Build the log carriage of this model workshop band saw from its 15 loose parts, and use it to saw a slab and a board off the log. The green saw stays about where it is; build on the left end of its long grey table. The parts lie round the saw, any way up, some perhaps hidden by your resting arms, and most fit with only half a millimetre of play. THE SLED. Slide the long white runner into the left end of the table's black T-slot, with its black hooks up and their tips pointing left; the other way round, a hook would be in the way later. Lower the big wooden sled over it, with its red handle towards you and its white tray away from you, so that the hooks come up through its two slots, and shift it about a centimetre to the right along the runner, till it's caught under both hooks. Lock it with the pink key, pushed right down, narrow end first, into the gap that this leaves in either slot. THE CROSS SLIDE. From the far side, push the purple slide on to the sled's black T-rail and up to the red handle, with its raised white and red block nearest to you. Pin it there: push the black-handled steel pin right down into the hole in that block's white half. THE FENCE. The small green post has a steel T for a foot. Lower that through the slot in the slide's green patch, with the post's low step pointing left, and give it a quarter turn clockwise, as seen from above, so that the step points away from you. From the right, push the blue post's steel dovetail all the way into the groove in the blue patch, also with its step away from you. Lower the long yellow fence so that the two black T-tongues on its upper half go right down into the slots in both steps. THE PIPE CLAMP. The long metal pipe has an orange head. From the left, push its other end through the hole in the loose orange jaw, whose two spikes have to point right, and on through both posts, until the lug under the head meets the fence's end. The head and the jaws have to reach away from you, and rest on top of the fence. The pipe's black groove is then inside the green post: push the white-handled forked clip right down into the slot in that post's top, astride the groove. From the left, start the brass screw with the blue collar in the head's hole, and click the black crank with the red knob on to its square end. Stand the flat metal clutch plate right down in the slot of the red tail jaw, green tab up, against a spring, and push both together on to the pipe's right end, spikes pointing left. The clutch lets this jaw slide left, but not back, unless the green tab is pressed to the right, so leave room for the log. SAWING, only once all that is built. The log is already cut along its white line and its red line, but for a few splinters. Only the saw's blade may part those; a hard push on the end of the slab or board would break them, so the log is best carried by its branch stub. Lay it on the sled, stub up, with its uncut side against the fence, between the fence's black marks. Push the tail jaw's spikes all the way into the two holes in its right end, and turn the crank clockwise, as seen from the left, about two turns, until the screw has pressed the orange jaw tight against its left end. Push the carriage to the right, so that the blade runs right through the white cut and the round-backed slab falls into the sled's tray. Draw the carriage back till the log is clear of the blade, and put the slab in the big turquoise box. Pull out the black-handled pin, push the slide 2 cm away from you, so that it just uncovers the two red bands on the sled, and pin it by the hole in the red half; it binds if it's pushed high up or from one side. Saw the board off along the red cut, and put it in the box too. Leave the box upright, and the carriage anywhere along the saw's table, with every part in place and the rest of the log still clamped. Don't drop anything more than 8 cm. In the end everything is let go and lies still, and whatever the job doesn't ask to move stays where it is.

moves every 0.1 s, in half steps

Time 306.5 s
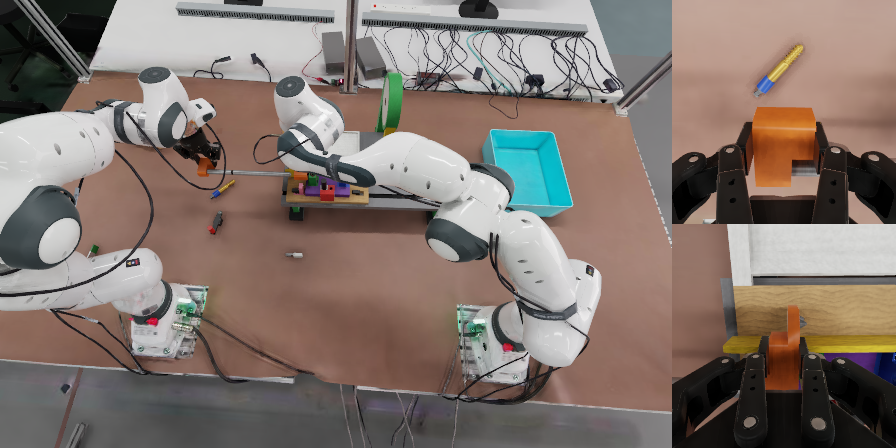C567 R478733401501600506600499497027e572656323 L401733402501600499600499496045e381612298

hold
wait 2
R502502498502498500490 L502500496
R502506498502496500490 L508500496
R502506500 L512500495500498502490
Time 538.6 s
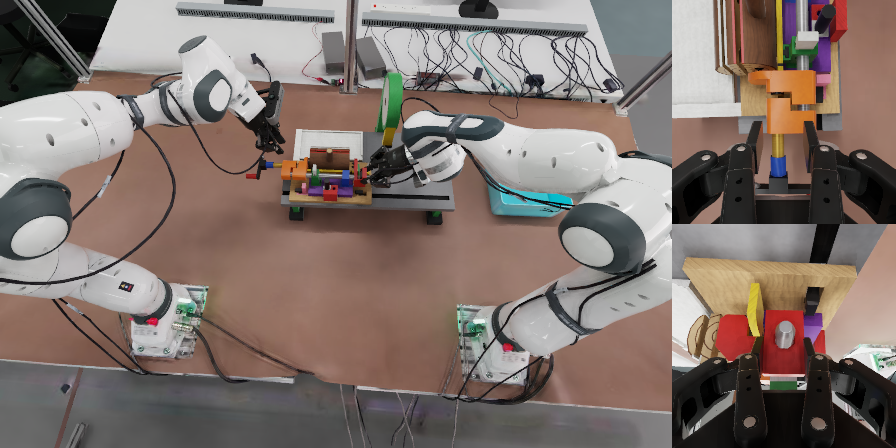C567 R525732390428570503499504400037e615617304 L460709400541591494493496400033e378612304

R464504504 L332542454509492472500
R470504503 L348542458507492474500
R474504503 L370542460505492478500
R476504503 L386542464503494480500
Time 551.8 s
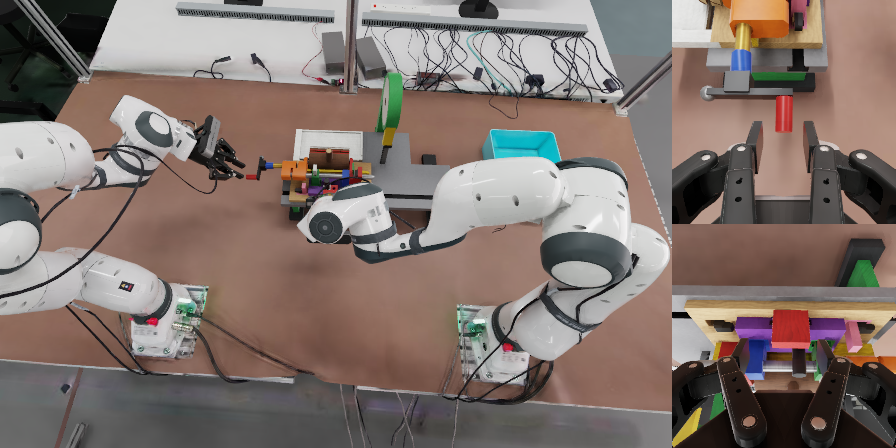C567 R501730370502578562400501502064e600621303 L431728392564577497496499400033e369611295

R482506501
R484506501
R490506500
R494502500
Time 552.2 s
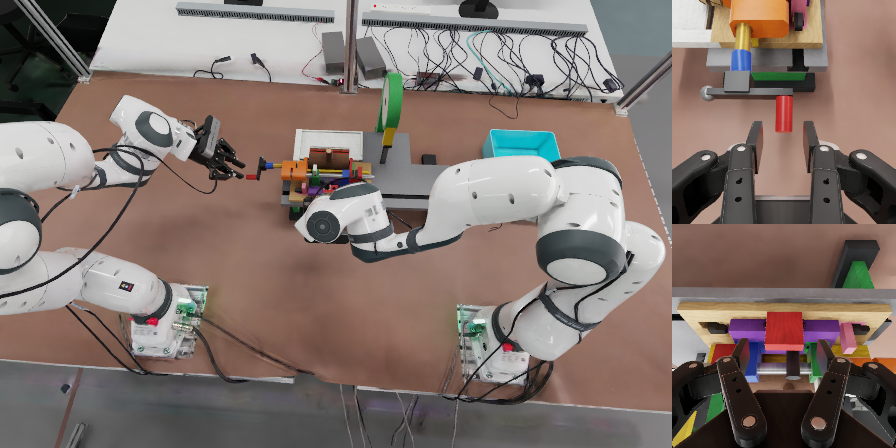C567 R499731370501579562400500502064e599622304 L431728392564577497496499400033e369611295

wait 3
R498502502 L502502500
R500506504 L504506498
R500514510 L506508498
R501520514 L508512498
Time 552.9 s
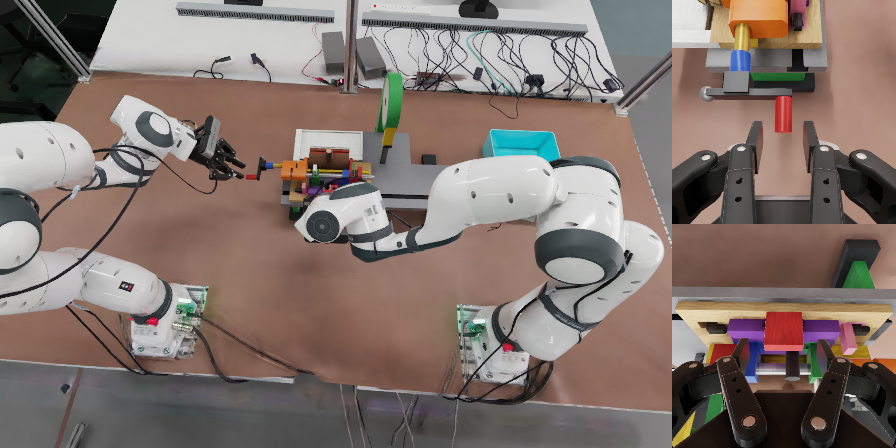C567 R499731371502578562400501502064e599622304 L431728391564577497496499400033e370611295

R499526518 L510516498
R497530520 L510518500
R495532520 L516524501
R493532520 L520528505
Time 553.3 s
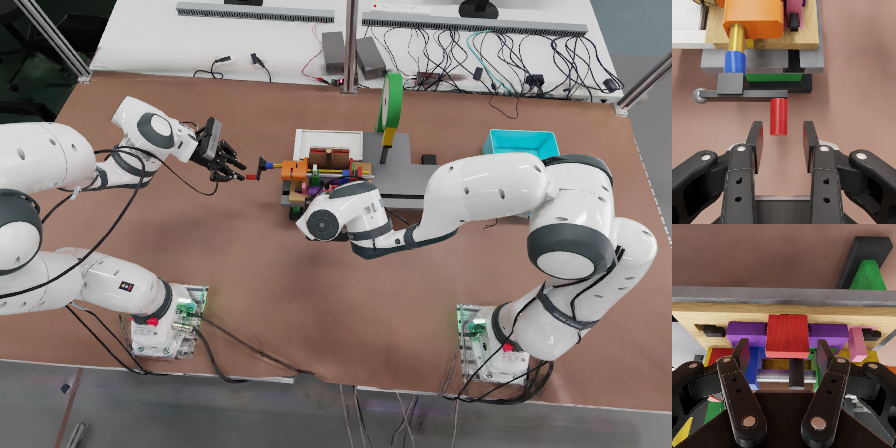C567 R500735374503578562400502502064e597624307 L432728390564576496496499400033e370611295

R491524514 L518528507
R491520512498500506500 L520534509
R491516510498500506500 L521536511
R492514508 L521540511
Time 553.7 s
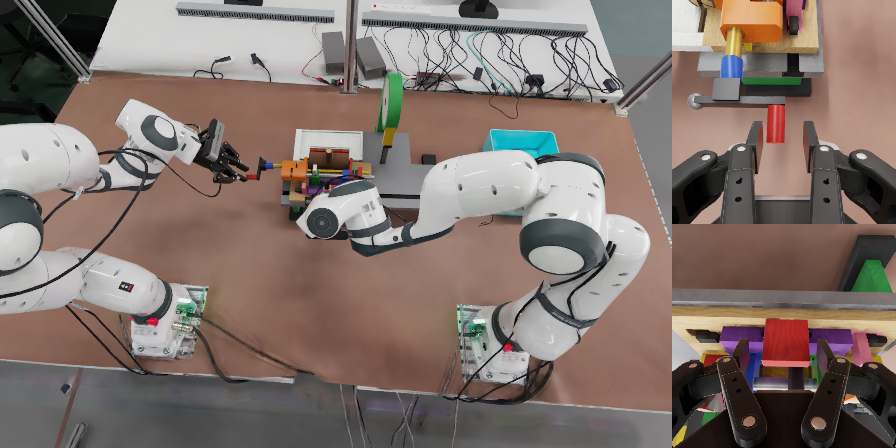C567 R500738376503578562400502502064e596625309 L434729390565576497497498400033e370611295

R494516508 L521540511
R494516508 L519542511
R494514506 L515536513
R494512506 L515534513
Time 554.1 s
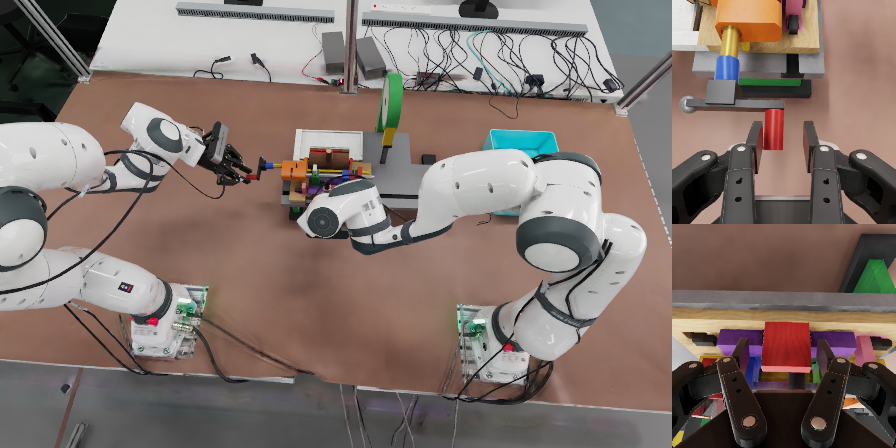C567 R500740378503578562400502502064e595626310 L436732389564576496497498400033e371611297

R492510506 L515532513
R492508504 L513528515
R494506502 L511526515
R494504500 L509524516
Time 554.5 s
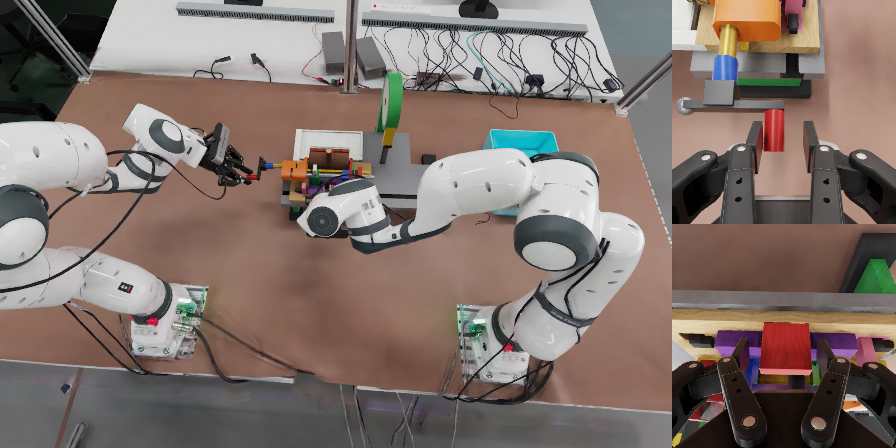C567 R500740378503578562400502502064e595626310 L436733389564576496497498400033e371611298

R494504498 L509524516
R494504498 L509524516
R494504498 L509522514
R494504498 L507518514
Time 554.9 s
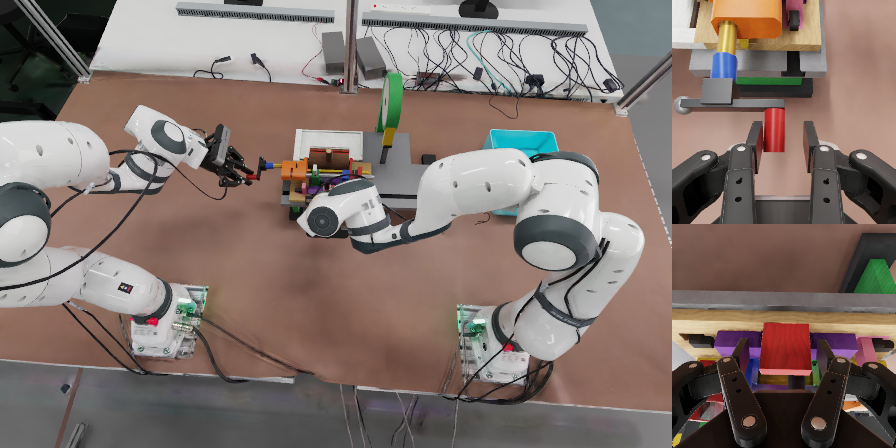C567 R500741378503578562400502502064e595626310 L437734389564577497497498400033e372611299

R494504498 L507512514
R496502500 L507510514
L507506512
L507506512
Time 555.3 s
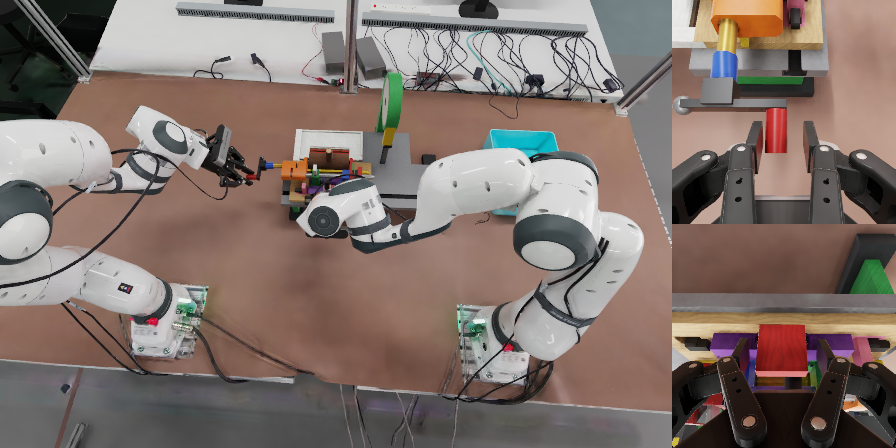C567 R499741378501579562400500502064e595626310 L437735390564577497497499400033e372611300

L506506510
L504506510
L504506510
L504506510
L504506510
L504506510
L504506510
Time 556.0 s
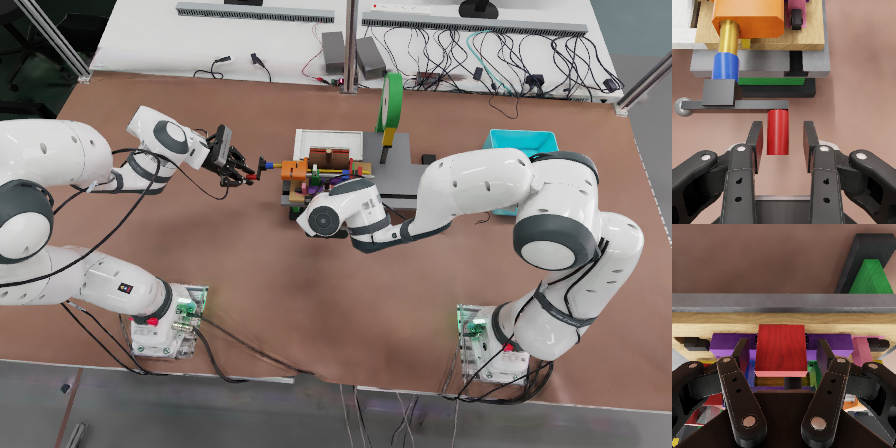C567 R499741378501579562400500502064e595626310 L437735390564577497497499400033e372611300

L502504508
L500502506
hold
hold
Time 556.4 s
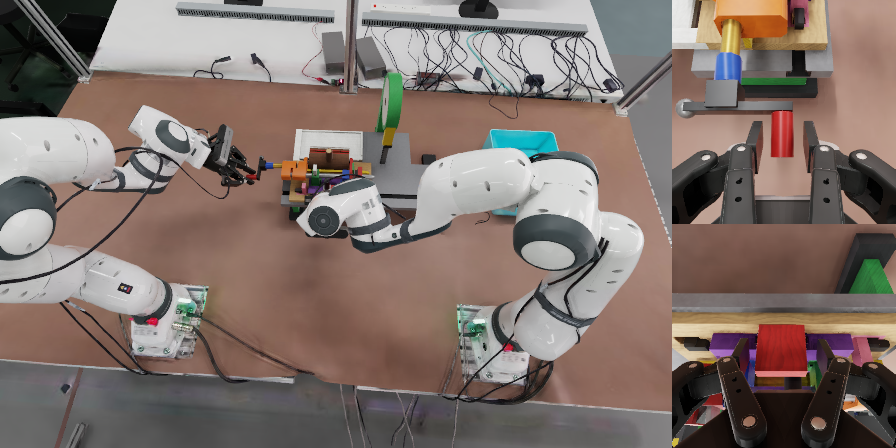C567 R499741378501579562400500502064e595626310 L438736391564577497496499400033e373611302

hold
L498500502502500500467
L498500500500500500467
L500500500500500500468
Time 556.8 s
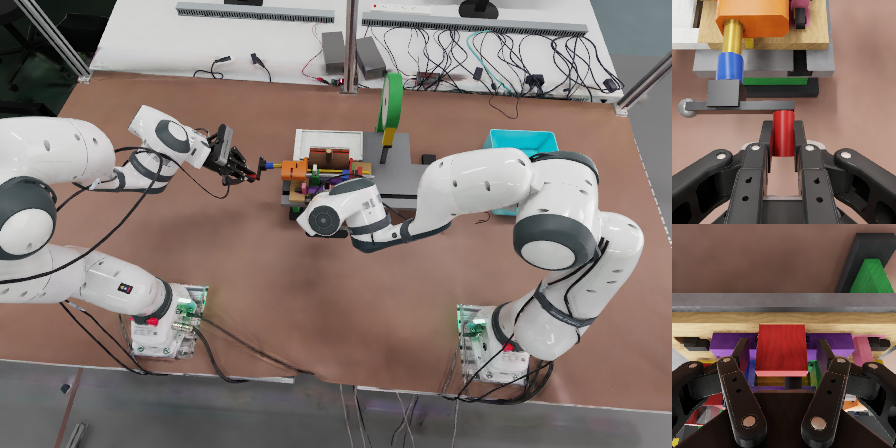C567 R499741378501579562400499502064e595626310 L438736391564577497496500400017e373611302

L500500498500500500483
L500500498500500500483
L500500498500500500483
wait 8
L502506500
L502514504
L504528508
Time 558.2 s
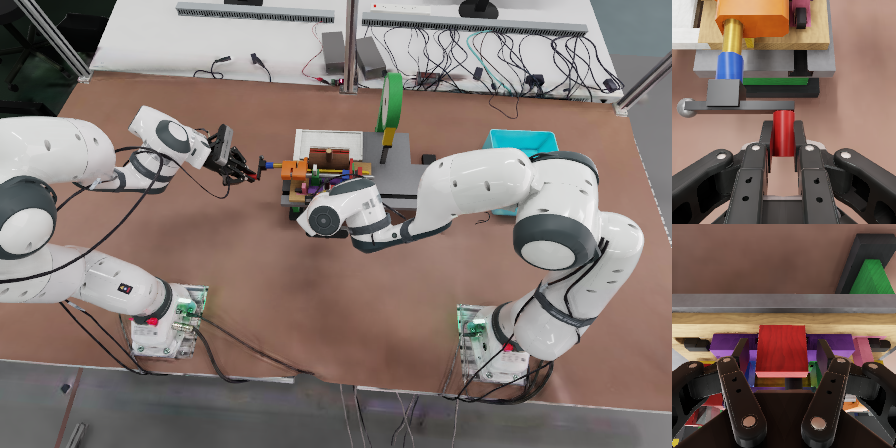C567 R499741378501579562400500502064e595626310 L438736391564577498496500400017e373611303

L504540510
L503550522
L504556534
L505552552
